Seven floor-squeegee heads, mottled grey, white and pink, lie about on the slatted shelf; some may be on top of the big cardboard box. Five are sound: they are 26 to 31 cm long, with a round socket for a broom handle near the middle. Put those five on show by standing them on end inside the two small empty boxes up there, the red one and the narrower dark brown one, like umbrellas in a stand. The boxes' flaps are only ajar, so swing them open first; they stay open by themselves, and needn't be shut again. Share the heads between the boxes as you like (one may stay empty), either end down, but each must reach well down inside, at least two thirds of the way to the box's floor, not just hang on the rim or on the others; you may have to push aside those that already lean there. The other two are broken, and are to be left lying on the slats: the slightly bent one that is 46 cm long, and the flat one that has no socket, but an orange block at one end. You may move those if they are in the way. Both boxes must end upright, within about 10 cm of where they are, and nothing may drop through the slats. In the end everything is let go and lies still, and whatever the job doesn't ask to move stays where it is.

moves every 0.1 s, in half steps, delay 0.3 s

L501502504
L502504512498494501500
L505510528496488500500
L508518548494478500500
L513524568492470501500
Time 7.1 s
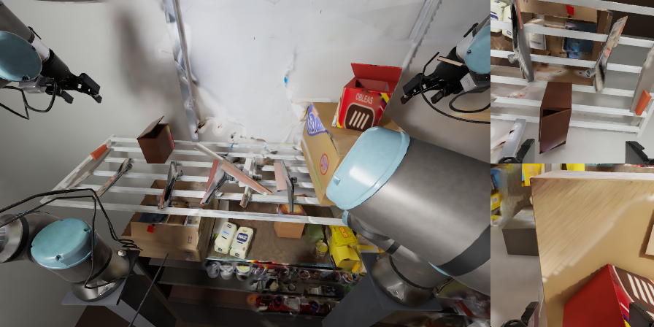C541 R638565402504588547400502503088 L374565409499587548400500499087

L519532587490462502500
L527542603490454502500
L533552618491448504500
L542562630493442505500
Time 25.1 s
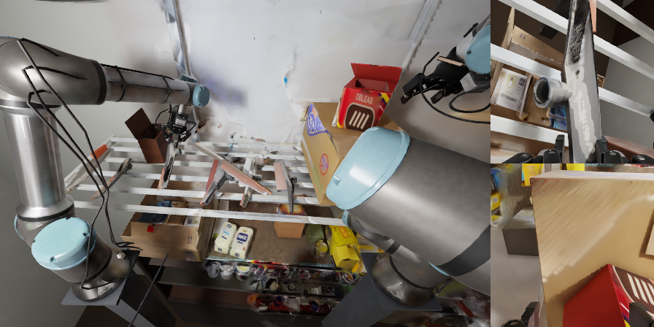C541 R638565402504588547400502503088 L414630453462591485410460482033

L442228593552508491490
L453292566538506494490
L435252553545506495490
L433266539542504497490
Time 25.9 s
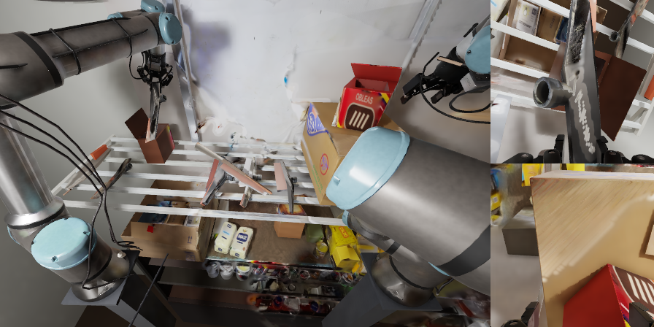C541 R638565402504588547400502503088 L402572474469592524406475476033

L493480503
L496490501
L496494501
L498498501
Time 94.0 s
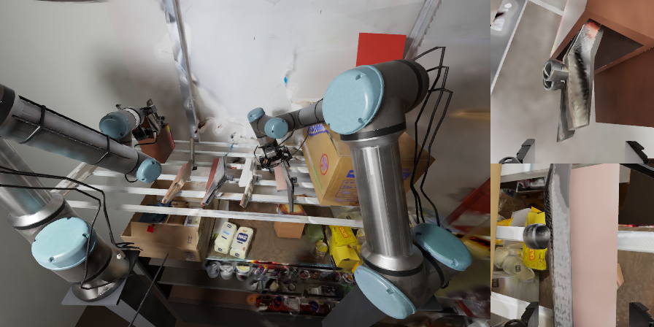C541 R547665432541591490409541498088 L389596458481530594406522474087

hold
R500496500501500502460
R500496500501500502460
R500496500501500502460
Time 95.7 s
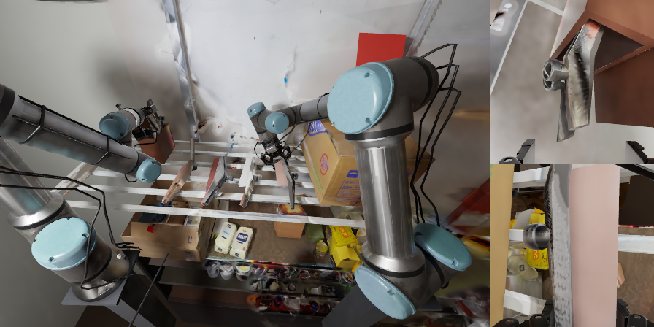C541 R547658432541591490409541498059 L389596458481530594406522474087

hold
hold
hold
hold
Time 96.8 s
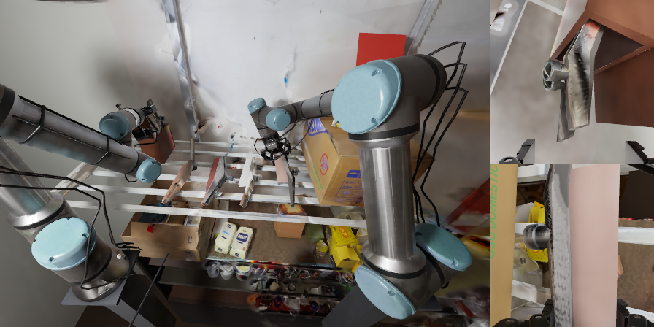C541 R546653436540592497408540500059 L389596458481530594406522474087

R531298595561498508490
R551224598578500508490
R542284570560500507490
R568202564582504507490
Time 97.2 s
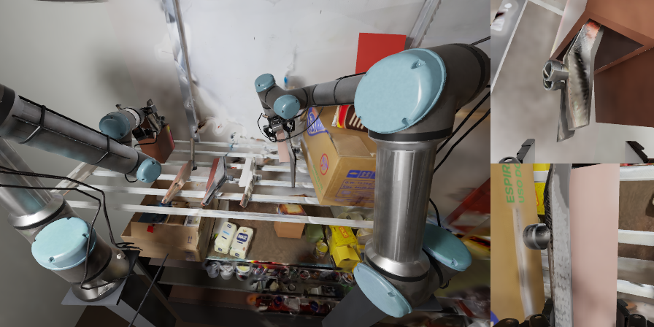C541 R549627453535590526406534508059 L389596458481530594406522474087

R555266543564504505490
R584184528582508507490
R569254512563508503490
R597182486581512505490
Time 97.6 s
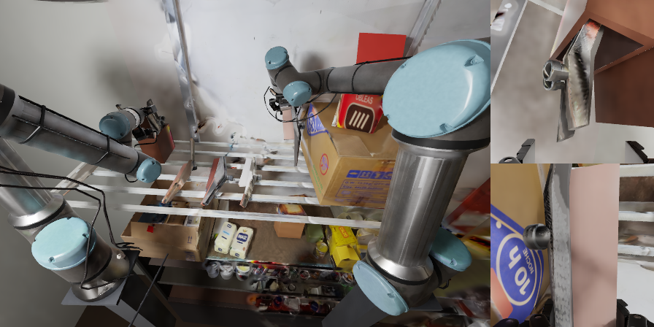C541 R555592464532578554405525519059 L389596458481530594406522474087

R578256480562510504490
R608198445577516505490
R586272450557512504490
R609228415569518506490
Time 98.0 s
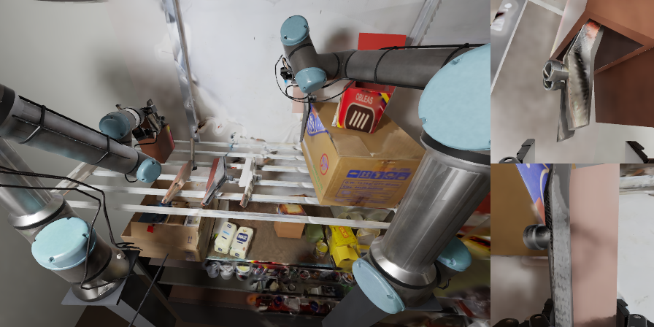C541 R563563465532561572405517528059 L389596458481530594406522474087

R584298429553514505490
R602270398560518507490
R578330418545514504490
R589318399550516506490
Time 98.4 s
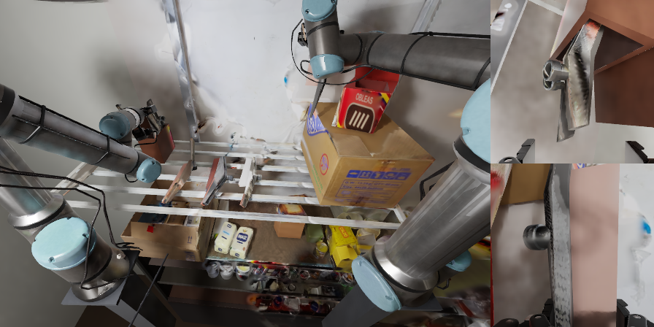C541 R574531459536540584407506536059 L389596458481530594406522474087

R587332393547516505490
R576358404541514506490
R555400427529512504490
R536440454518508502490
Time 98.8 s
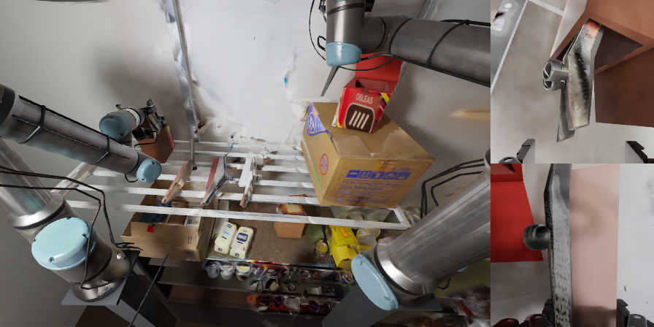C541 R585507449541522589410495543059 L389596458481530594406522474087

R520470475509504501490
R510488487
R505496496
hold
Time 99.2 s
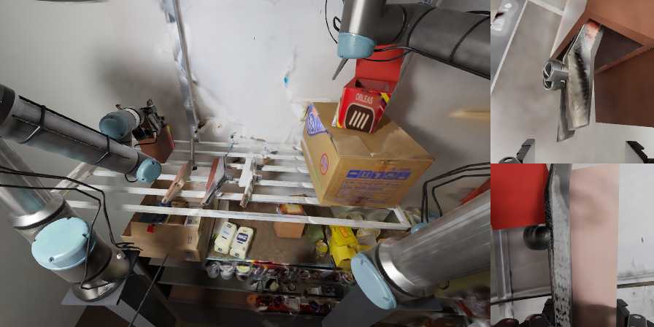C541 R592492439545510589412487546059 L389596458481530594406522474087

hold
R536498505501506497490
R616492511505518490490
R693484507508528482490
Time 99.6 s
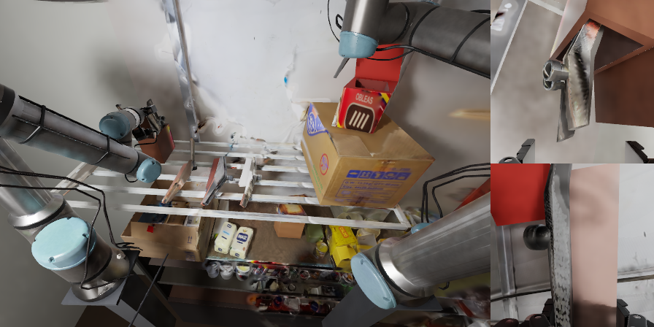C541 R593492438545509589412487546059 L389596458481530594406522474087

R711482502507532480490
R668486497506526483490
R612490495504518488490
R561494496502510493490
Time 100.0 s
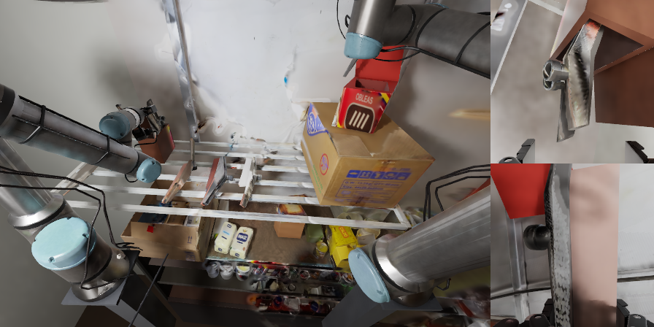C541 R605491439551506586415489551059 L389596458481530594406522474087

R530498499
R513498499
R504500500
hold
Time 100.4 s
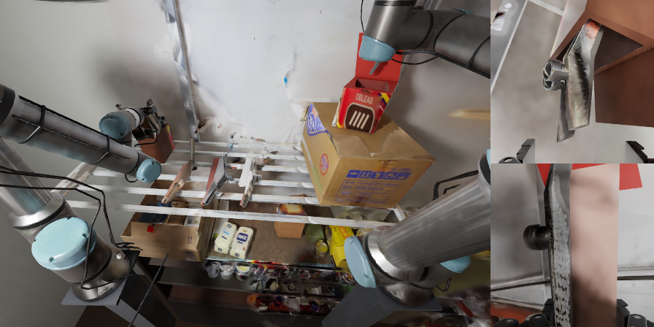C541 R621489438559501581419493559059 L389596458481530594406522474087

hold
hold
hold
R499512503
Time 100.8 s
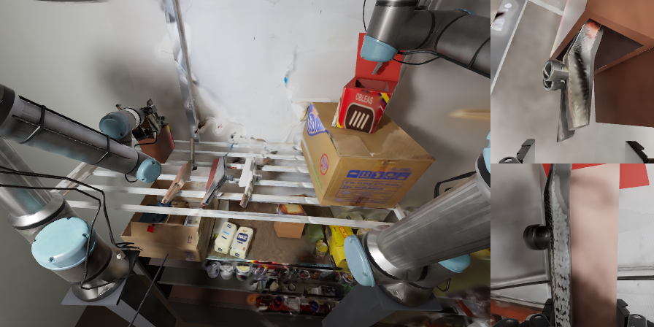C541 R622489438559501581420493559059 L389596458481530594406522474087

R500524506497500503490
R503536507
R504542509495500504490
R506546510493500503490
R506548510493500503490
R506548510493500503490
R506546510494500502490
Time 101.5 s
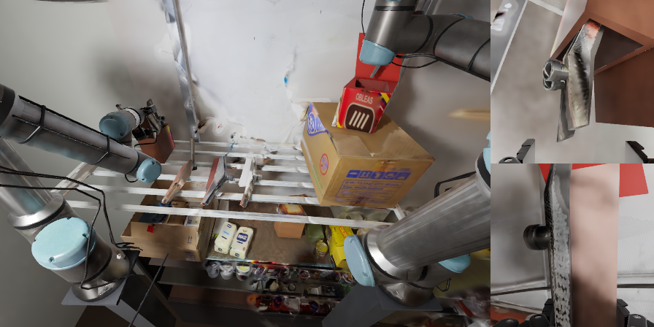C541 R622493439559502581420493559059 L389596458481530594406522474087

R505546509494500502490
R505546509495500504490
R506546510495500504490
R506548510495502504490
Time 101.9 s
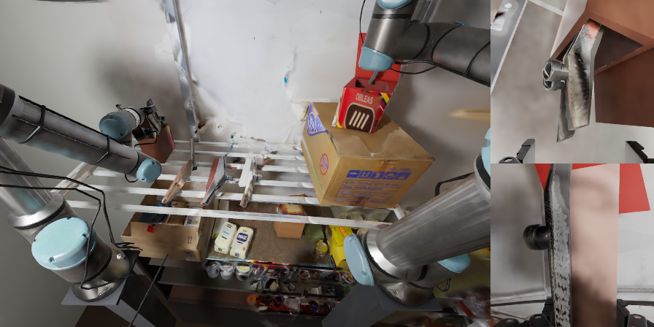C541 R623499441559506581420494559059 L389596458481530594406522474087

R506548510494502502490
R506550510493502503490
R507550512493502503490
R506546510493500503490
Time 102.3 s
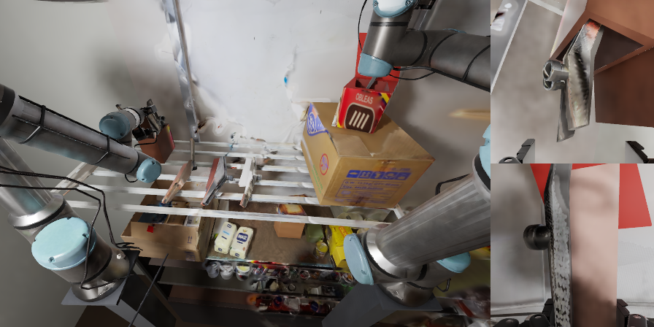C541 R624504442559508580420494559059 L389596458481530594406522474087

R504548511494500502490
R504548511494500502490
R505550513494500502490
R507550512495502504490
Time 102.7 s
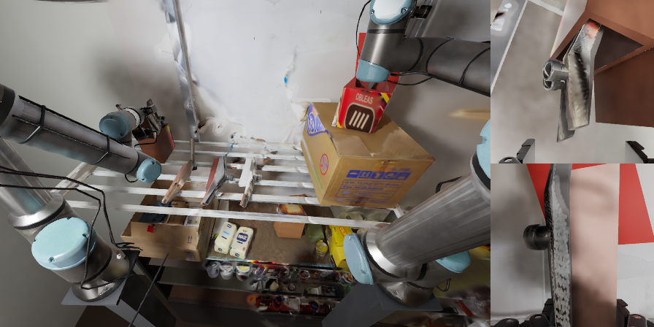C541 R624510443559511580420495560059 L389596458481530594406522474087

R507550512495502504490
R507550512495502504490
R507550512494500502490
R504548511494500502490
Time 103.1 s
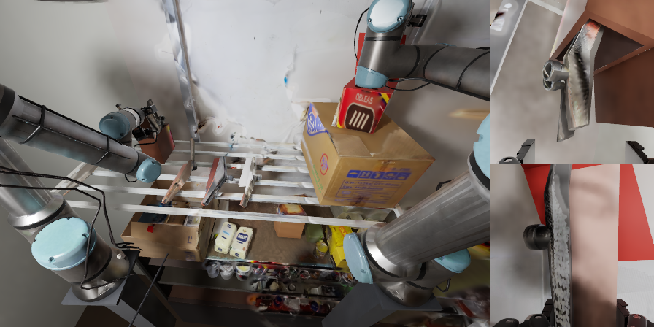C541 R625516444559513579420495560059 L389596458481530594406522474087

R504544511
R504542511
R506538510
R505534509
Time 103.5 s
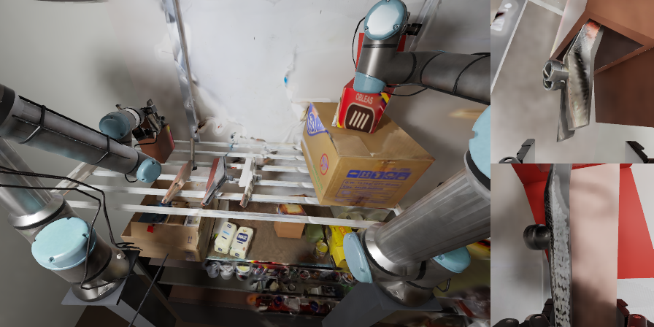C541 R625521445559515579420496560059 L389596458481530594406522474087

R505532509
R505528509
R503526507498500501490
R503524507
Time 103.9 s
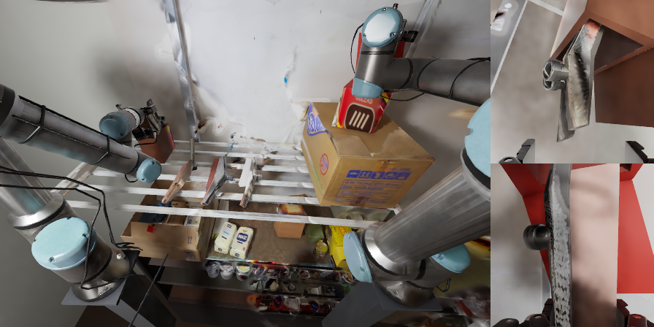C541 R626526446559516579420496560059 L389596458481530594406522474087

R503522507
R502520506
R504518505
R504516505
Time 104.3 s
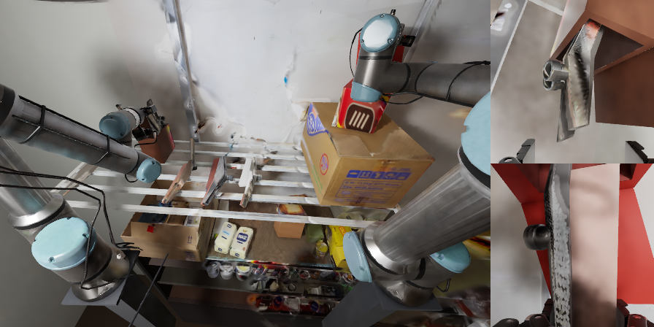C541 R626529447559517579420496560059 L389596458481530594406522474087

R504514505
R502514506
R501512504
R501512504
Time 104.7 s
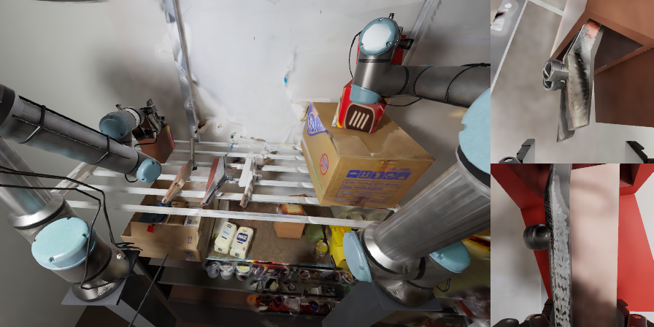C541 R626530448559517579420496560059 L389596458481530594406522474087

R501510504
R503510503
R503510503
R503510503
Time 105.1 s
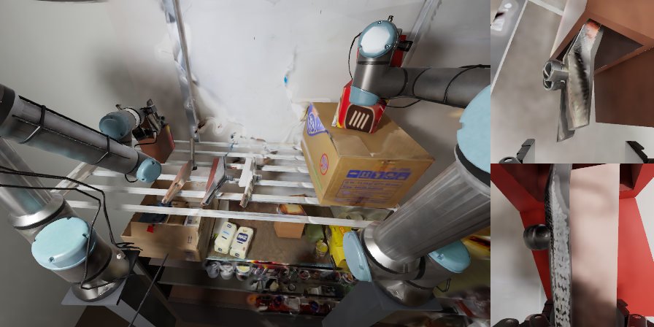C541 R627532448559517579420496560059 L389596458481530594406522474087

R501510504
R501510504
R501510504
R501510504
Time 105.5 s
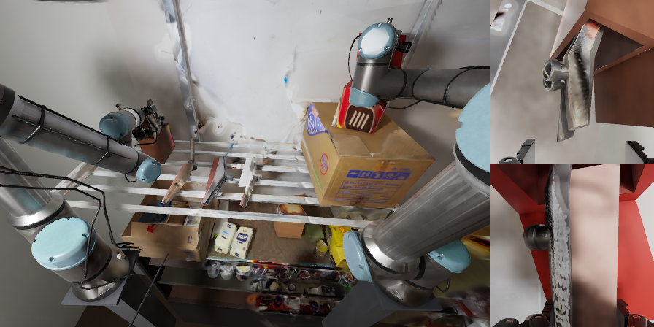C541 R627532448559517579420496560059 L389596458481530594406522474087

R501510504
R501508504
R503506501
R503504501
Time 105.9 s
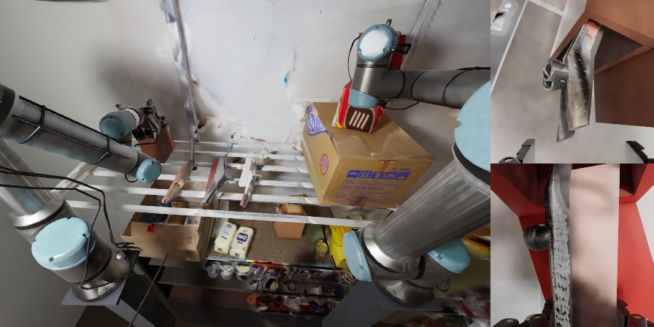C541 R627534449559517579420496560059 L389596458481530594406522474087

hold
hold
hold
hold
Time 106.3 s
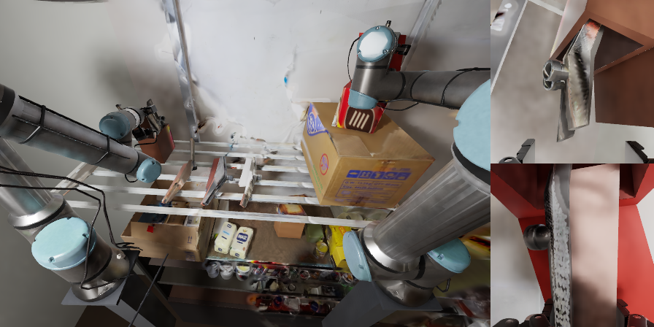C541 R627534449559517579420496560059 L389596458481530594406522474087

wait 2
R498500501498500501529
R498498501498500501529
R500498500498500501529
R500496500501500502529
R499496498501500502523
R499496498501500502506
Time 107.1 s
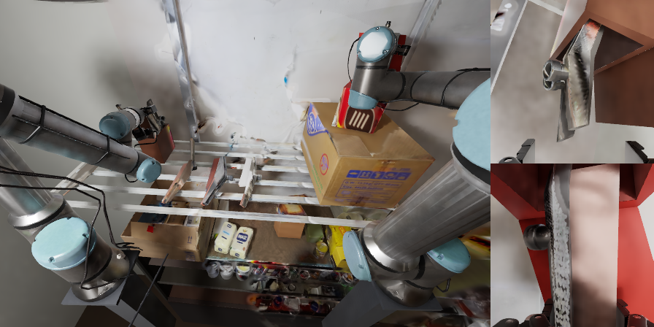C541 R627535449559518579420497561065 L389596458481530594406522474087

R495490491
R487484484
R482480477
R478476472
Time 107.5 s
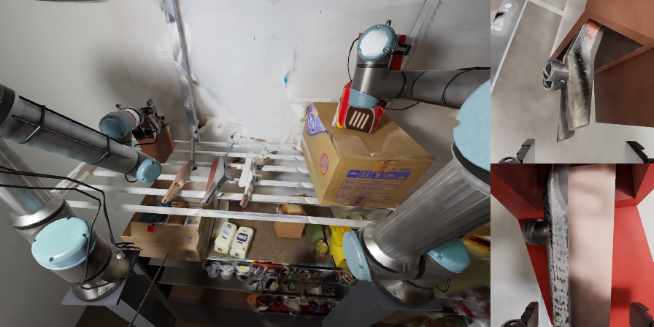C541 R627534449559518579421496561088 L389596458481530594406522474087

R477474468
R477474468
R477474468
R478476470
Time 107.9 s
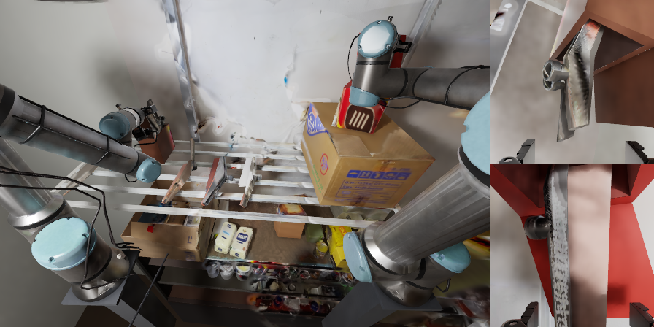C541 R625531446559519579420496560088 L389596458481530594406522474087

R482482477
R490488485
R495494491
R497498497
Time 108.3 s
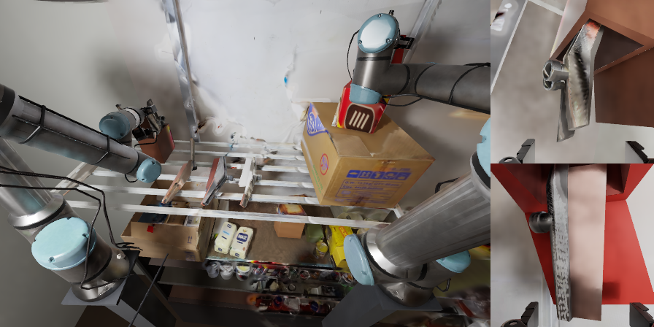C541 R622528442559519579420496560088 L389596458481530594406522474087

hold
hold
hold
hold
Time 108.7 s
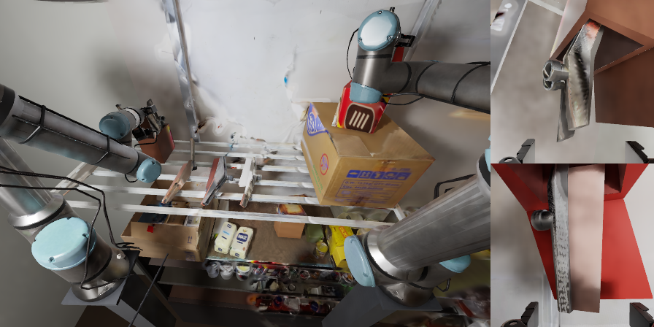C541 R621527441559518579421496561088 L389596458481530594406522474087

hold
R491510505
R464534523491496505500
R422570541484492513500
R369614560471490520500
R316656567462486523500
R342632553467490519500
R310656541462490517500
R283676522456490515500
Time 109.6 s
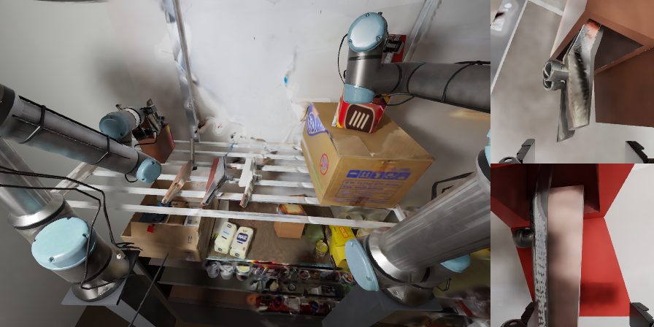C541 R610537447555528579419496558088 L389596458481530594406522474087

R323644513466492511500
R298662493462494506500
R287670471460494503500
R329636470468496500500
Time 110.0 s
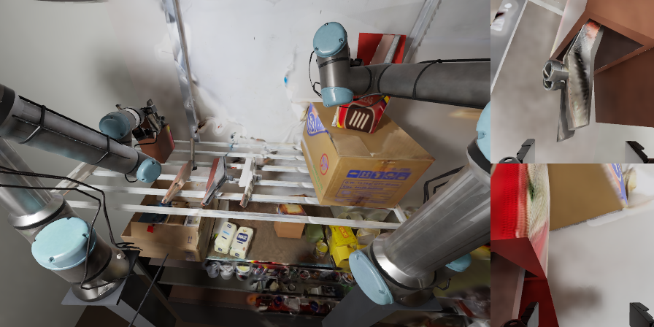C541 R587556452549545575416499555088 L389596458481530594406522474087

R323640453469496497500
R334632442472498494500
R347622437475498490500
R377598443481498490500
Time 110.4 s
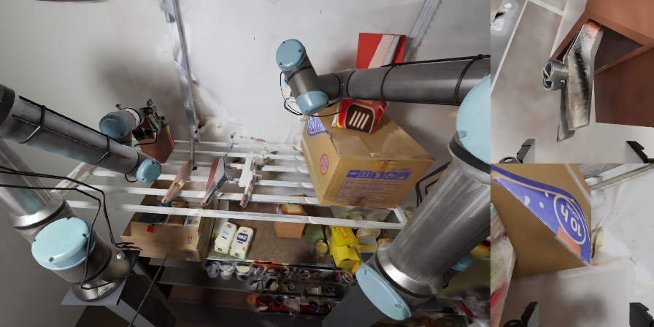C541 R564574449546556569415506552088 L389596458481530594406522474087

R417566457486498492500
R451540474492498495500
R475520486
R489510494
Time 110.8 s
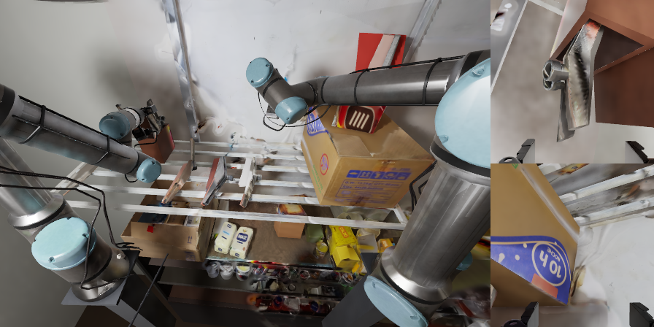C541 R547588442548561564415514551088 L389596458481530594406522474087

R495506498
R497504499
hold
hold
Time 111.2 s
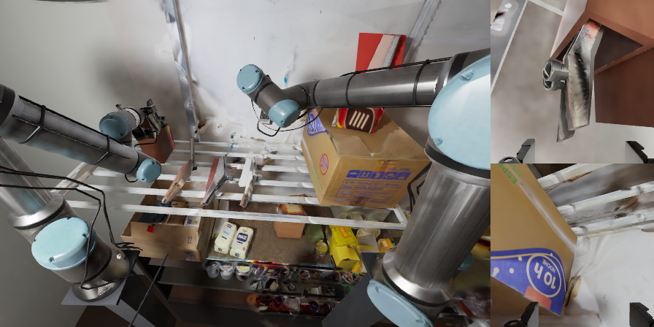C541 R544590441548561563415516550088 L389596458481530594406522474087

R491506504498500501500
R467524515488496502500
R430552529476490505500
R387588542460484507500
R345624549444478511500
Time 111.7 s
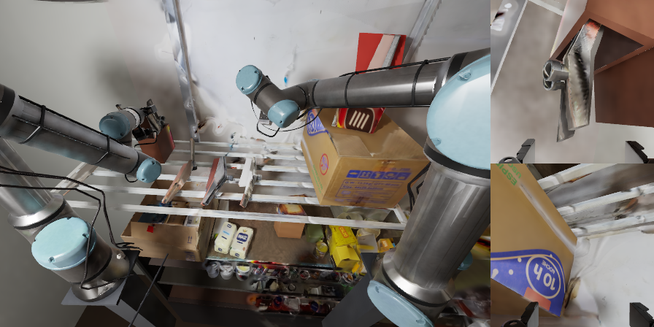C541 R543591441548562562415516550088 L389596458481530594406522474087

R312658547429474515500
R346630534440478512500
R333648522433476515500
R321662507427476517500
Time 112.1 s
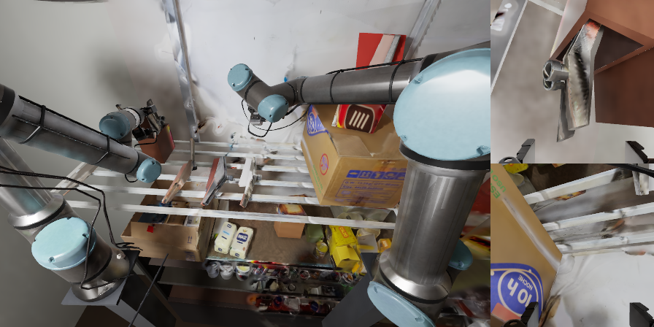C541 R531600445543572555412520542088 L389596458481530594406522474087

R301682489418476521500
R342646486434482517500
R340650470431484520500
R346648457431486520500
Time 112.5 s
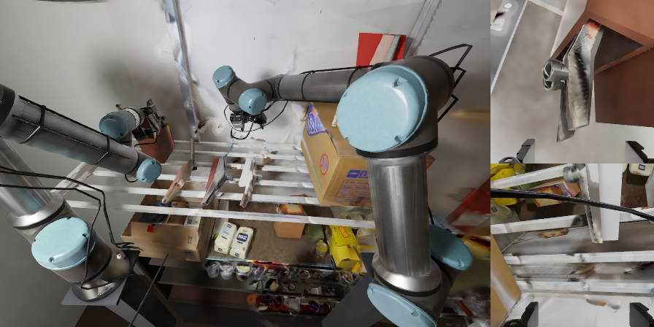C541 R510619449533587536407525526088 L389596458481530594406522474087

R346648446430486523500
R357638440431488522500
R379616442441492521500
R411586453457494517500
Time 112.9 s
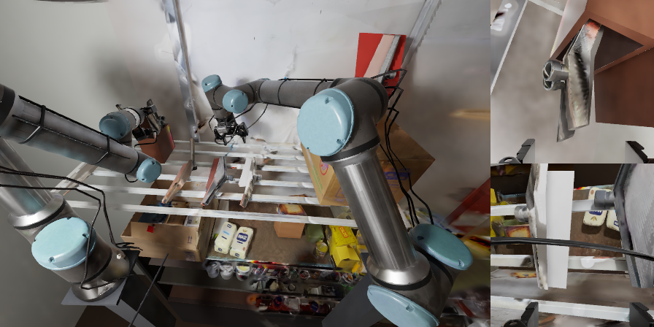C541 R490638446524597510403522512088 L389596458481530594406522474087

R442554467472498511500
R467532481483498507500
R483516489491500504500
R492508497
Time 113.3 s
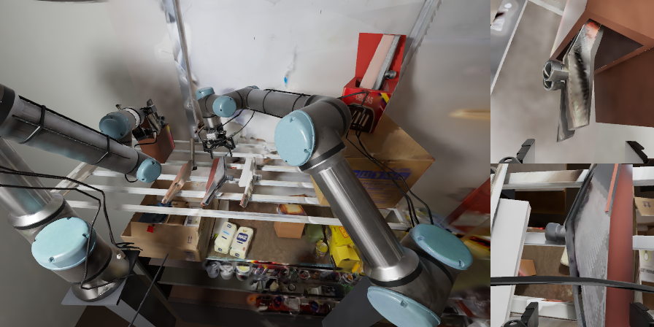C541 R474652439515598486401516503088 L389596458481530594406522474087

R496504500
hold
hold
hold
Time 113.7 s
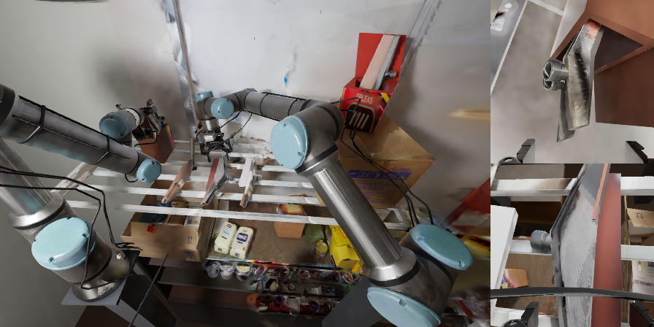C541 R471655437514597481401514502088 L389596458481530594406522474087

hold
hold
hold
hold
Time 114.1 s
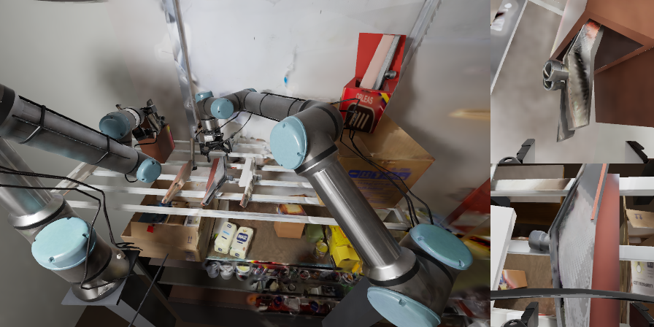C541 R471655437513597480401514502088 L389596458481530594406522474087

R501506497502500493500
R500514496502500489500
R500518494502500484500
R497520493502500484500
R498520494502500489500
R500520496502500493500
R500520496
R501518497
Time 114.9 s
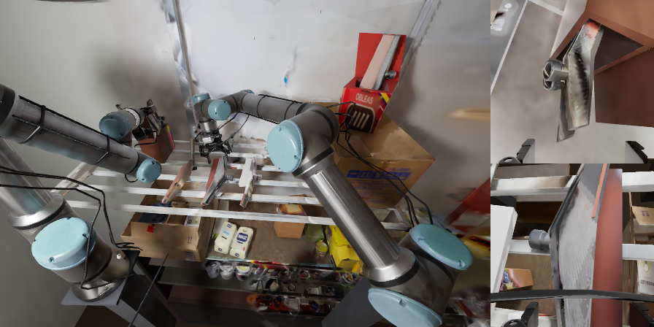C541 R471657437519596481402520502088 L389596458481530594406522474087

R501518497
R501518497
R499516496
R499516496
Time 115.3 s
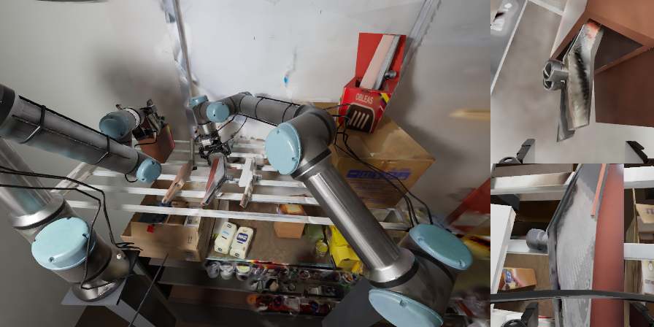C541 R471659437521596482402521502088 L389596458481530594406522474087

R499514496
R499512496
R501512497
R501512497
